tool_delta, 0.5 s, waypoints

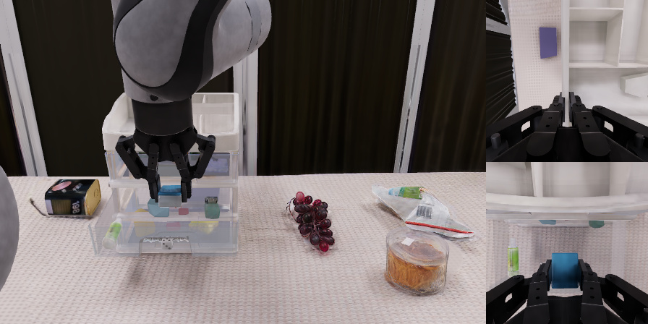R -104 291 578, -1 99 17, 100 0 3, 30. L -171 209 797, 0 100 -1, 2 -1 -100, 5. Camera 445, 0 40 92, 100 0 0

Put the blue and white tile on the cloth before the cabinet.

R419582483500501500470 L500500500500500500495
